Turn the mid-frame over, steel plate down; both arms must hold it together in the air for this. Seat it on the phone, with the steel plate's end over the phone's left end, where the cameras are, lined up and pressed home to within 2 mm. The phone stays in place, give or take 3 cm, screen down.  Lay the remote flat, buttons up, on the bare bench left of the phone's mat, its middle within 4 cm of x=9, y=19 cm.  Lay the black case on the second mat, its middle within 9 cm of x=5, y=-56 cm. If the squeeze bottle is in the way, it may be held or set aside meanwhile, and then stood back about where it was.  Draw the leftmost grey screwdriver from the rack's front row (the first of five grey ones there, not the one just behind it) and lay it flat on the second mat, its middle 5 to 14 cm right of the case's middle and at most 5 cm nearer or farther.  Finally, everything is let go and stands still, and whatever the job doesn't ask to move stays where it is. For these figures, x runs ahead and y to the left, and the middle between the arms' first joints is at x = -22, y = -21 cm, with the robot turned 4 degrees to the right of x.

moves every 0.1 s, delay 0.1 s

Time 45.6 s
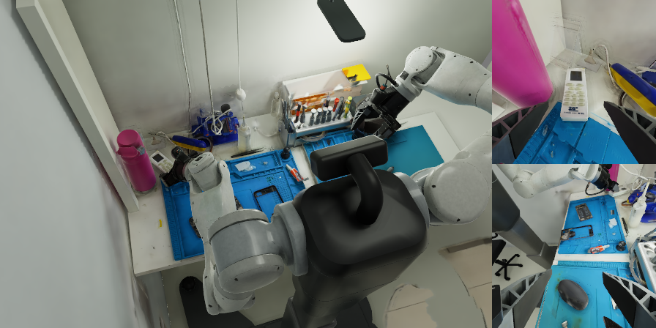C557 R586740429440570461468524592073e653664387 L441778429447567553571501570080e490741319

Le499500501
hold
hold
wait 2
L497503502499500501482
L495505504498500501482
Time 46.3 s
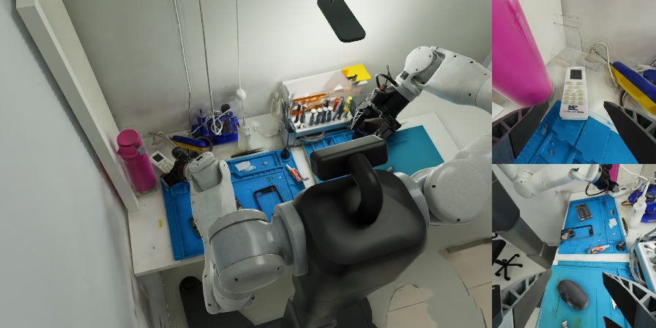C557 R586740429440570461468524592073e653664387 L441779429447567552571501570076e490741320

L494506504498501501490
L495505504
L495505503
L496504504
L496504504
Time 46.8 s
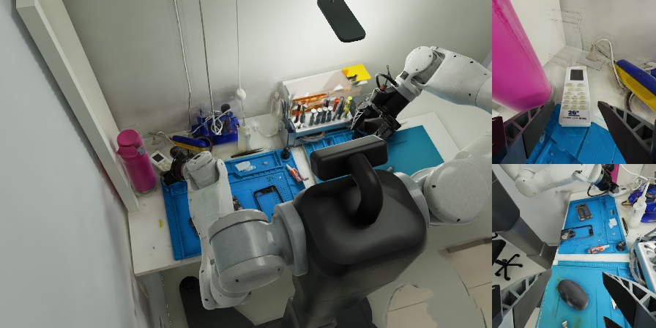C557 R586740429440570461468524592073e653664387 L438782431447567551571503570063e488741322

L497504503
L497503503
L497503503e492498502
L498502502e492498502
L497502501
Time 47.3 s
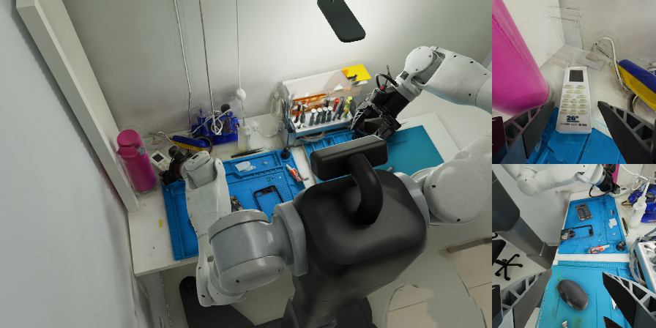C557 R586740429440570461468524592073e653664387 L437784433447567551572503570063e486740324

L498503502
L498503503
L498503503
L497503503
L497503503
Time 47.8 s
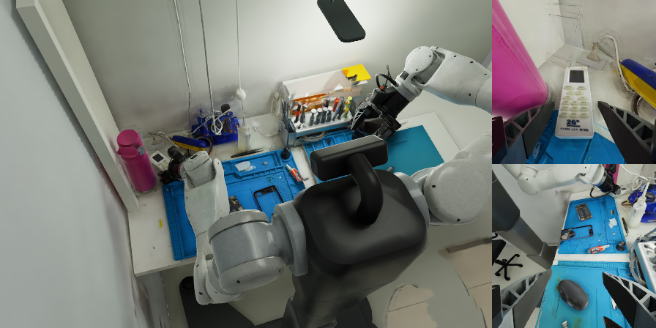C557 R586740429440570461468524592073e653664387 L436785433447567551571503570063e484740324

L498502503
L498502502
L498501501499500500460
L499501501499500500460
L500500501500500500460
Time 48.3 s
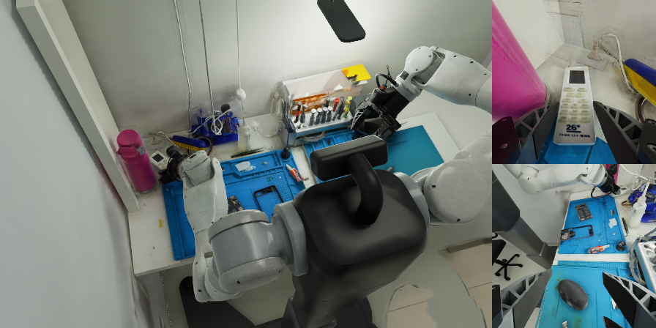C557 R586740429440570461468524592073e653664387 L435786434447568551572504570047e484739326

L501500500500500500460
L501500500500500500460
L501500500500500500460
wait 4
L501495497
L502490494
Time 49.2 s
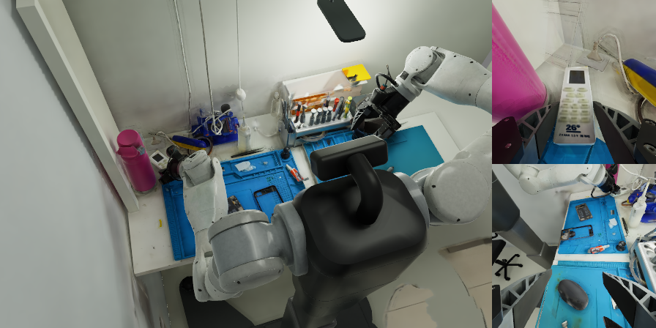C557 R586740429440570461468524592073e653664387 L435786434447568551572504570046e484739326

L502487492
L502488492
L502491494
L502491493
L503490491
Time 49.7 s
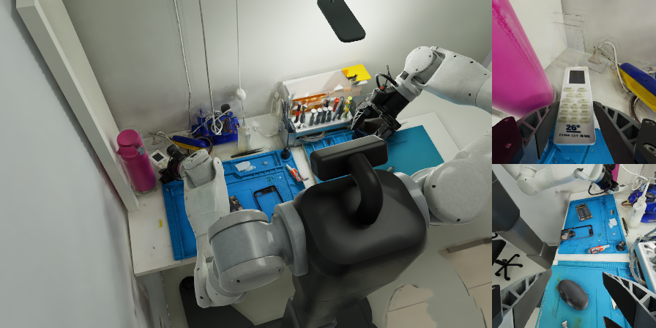C557 R586740429440570461468524592073e653664387 L436780431447568551572504570046e485740322

L503489491
L503489491e496500490
L502489490e494499489
L500492494
L501498498
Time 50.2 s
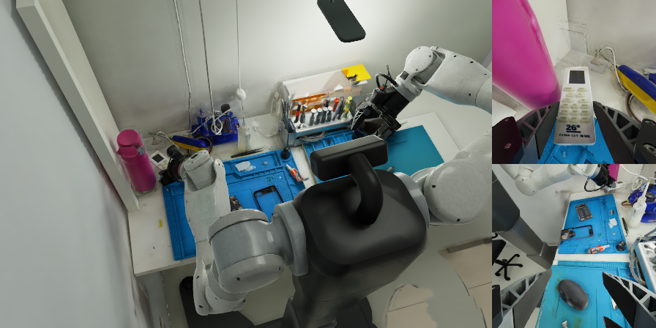C557 R586740429440570461468524592073e653664387 L438775427447568551571504570046e485740318

hold
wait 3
L502501495502502500490e500500489
L511503485506507501490e503499466
L518503475508511501490e506497449
L518503476505509501490e506495456
